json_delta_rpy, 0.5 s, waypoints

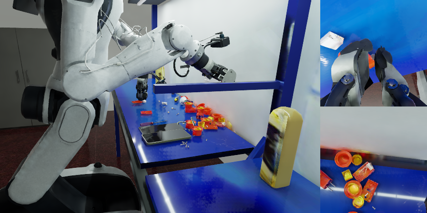R 460 -259 190, 81 8 -59, 12 -99 3, 120. L 228 144 33, -10 2 -100, -46 -89 3, 3. Camera 29 -947 324, 26 92 -29, 96 -27 1

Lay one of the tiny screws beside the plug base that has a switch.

{"left": {"position": {"x": -5.0, "y": -2.2, "z": -18.9}, "rotation": {"roll": -0.3, "pitch": 0.3, "yaw": 2.1}, "grip": 0.00}}
